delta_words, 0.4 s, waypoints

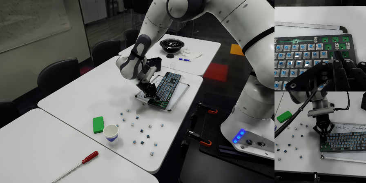R 116 629 754, 68 70 -22, -42 13 -90, 2. Camera 689, -1 60 80, 100 2 0

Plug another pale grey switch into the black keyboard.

R left 9 down 2 near 3 tipleft 1 close 2
